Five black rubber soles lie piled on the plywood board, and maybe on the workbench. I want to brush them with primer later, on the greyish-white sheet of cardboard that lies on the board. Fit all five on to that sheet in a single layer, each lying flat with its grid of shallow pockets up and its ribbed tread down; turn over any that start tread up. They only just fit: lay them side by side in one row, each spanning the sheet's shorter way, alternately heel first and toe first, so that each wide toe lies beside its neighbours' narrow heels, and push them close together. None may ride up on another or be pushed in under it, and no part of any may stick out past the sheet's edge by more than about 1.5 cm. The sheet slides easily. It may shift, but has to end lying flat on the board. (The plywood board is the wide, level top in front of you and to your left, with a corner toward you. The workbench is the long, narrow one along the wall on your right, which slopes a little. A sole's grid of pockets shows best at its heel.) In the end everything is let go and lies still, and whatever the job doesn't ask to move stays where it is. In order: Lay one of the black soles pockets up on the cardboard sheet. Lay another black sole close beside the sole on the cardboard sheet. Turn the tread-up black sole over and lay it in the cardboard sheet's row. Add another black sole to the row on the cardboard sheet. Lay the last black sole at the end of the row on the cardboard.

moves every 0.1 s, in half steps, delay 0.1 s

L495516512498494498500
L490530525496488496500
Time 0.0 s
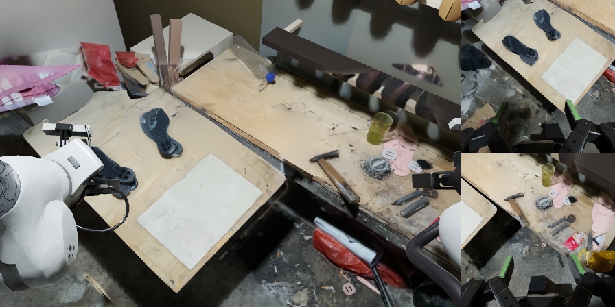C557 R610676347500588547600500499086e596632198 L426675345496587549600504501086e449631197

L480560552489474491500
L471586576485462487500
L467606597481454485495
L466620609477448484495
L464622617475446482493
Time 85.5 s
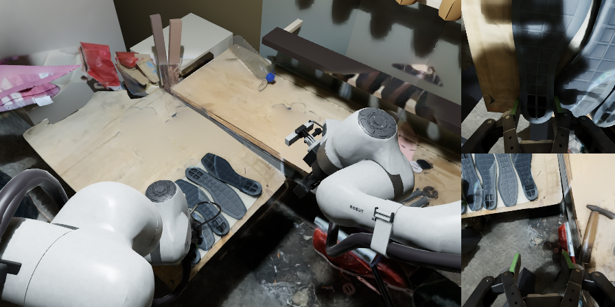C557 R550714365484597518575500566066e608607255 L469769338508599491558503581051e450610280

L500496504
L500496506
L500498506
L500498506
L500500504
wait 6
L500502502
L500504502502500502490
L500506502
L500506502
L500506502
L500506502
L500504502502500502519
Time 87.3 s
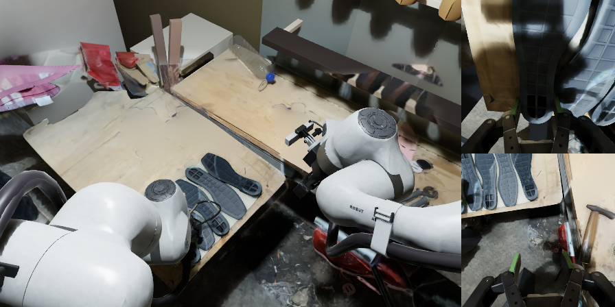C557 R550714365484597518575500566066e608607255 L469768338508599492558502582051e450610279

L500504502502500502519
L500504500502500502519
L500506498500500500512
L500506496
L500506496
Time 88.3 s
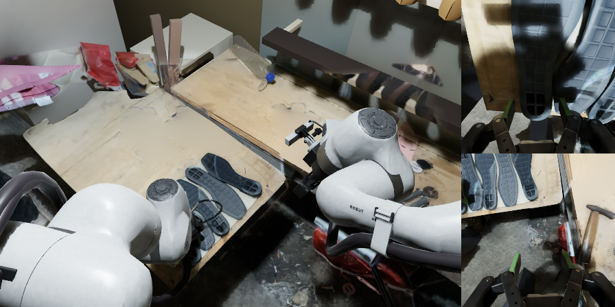C557 R550714365484597518575500566066e608607255 L470764339506600493559502581069e449609274

L512342531511526507500
L513338539515534511500
L515342543517538513500
L513352541515538515500
L511362539515538515500
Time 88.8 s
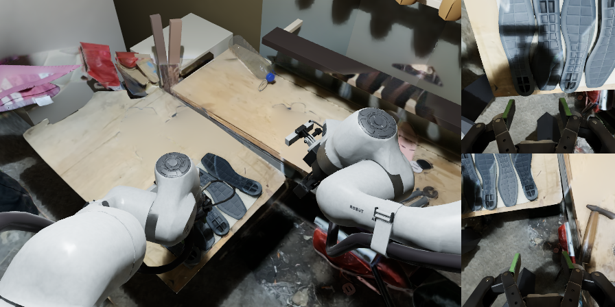C557 R550714365484597518575500566066e608607255 L475739348500600503574498567069e444606256

L506388530511534513500
L501412520507528512500
L495444508501520508500
L492468501496512504500
L490480495496508504500
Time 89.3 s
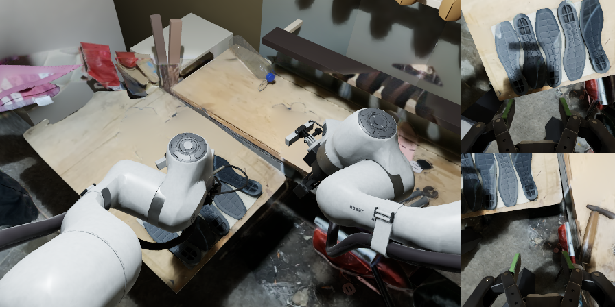C557 R550714365484597518575500566066e608607255 L478724354495599511582498557069e443606247

L489486493496506502500
L489486493496506502500
L489486493494506502500
L490486495496504502500
L492488499
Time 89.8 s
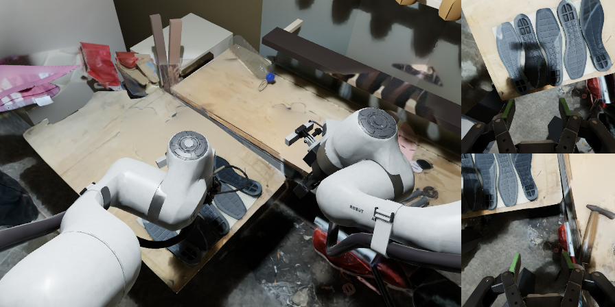C557 R550714365484597518575500566066e608607255 L477724353494599509584500555069e443607247

L494494500
L498498498
hold
hold
hold
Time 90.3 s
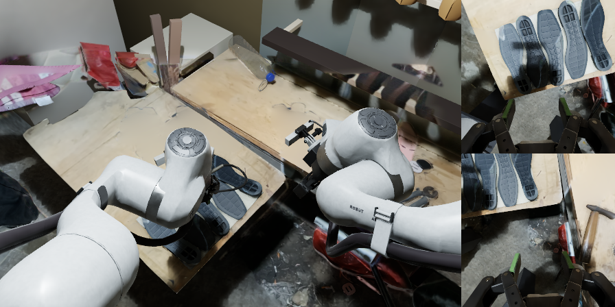C557 R550714365484597518575500566066e608607255 L476722353494599509584500554069e443607246

hold
hold
hold
hold
hold
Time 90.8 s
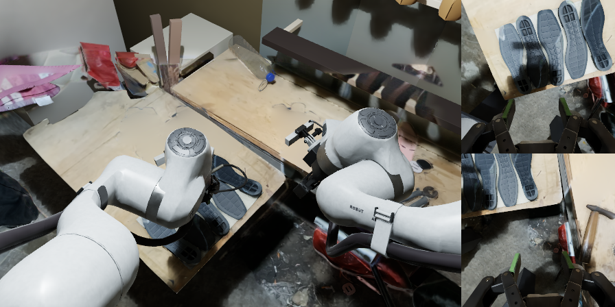C557 R550714365484597518575500566066e608607255 L476722353494599509584500554069e443607246

hold
hold
hold
hold
hold
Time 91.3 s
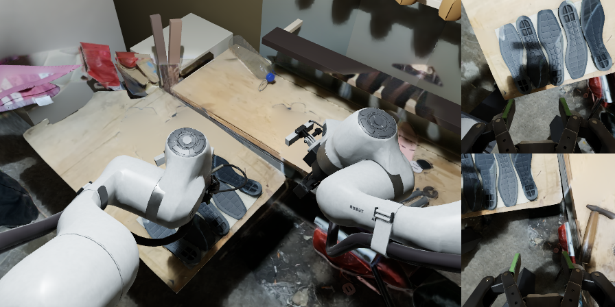C557 R550714365484597518575500566066e608607255 L476722353494599509584500554069e443607246

done
